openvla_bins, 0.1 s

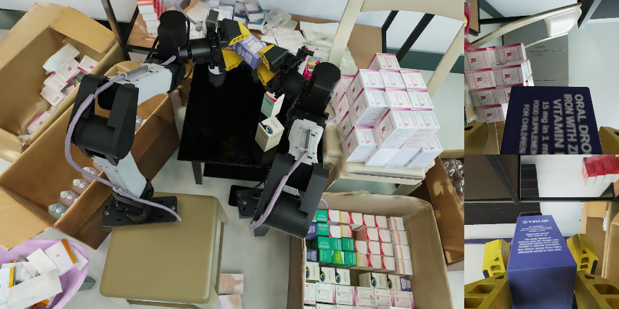R 75 -236 810, -71 -65 27, -4 42 90, 42. L 25 -275 822, 97 -18 18, 11 -34 -93, 81. Camera 1202, 3 -41 -91

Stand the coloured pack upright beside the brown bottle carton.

128 128 128 128 128 128 97 128 128 128 128 128 128 222
